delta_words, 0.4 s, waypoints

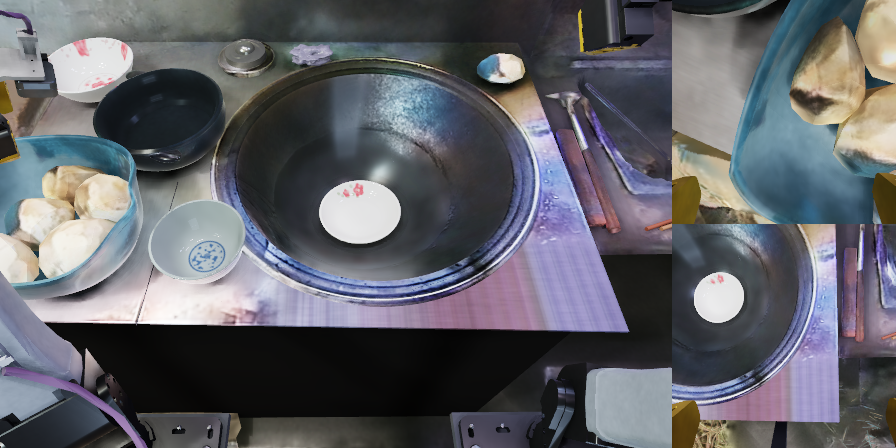R 269 217 337, -1 87 49, 100 1 0, 93. L -439 399 431, 3 99 12, 43 9 -90, 82. Camera 544, -1 82 57, 100 1 0

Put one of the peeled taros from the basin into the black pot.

R right 0 open 1 L down 3 near 56 tipnear 6 ccw 7 tipright 1 open 1
